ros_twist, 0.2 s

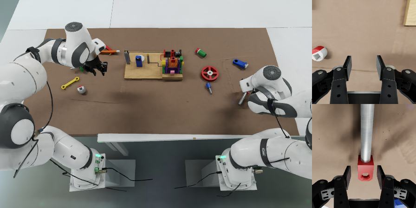R 383 -528 29, 28 -17 -95, 54 84 1, 50. L 431 342 141, 1 -1 -100, -1 -100 1, 45. Camera -179 1 1049, 42 2 -91, 0 -100 -2

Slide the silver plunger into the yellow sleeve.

right_twist: {linear: {x: 0.000, y: -0.001, z: 0.003}, angular: {x: 0.00, y: 0.01, z: -0.01}}
right_gripper: {position: 0.050}
left_twist: {linear: {x: 0.000, y: 0.000, z: 0.000}, angular: {x: 0.00, y: 0.00, z: 0.00}}
left_gripper: {position: 0.045}
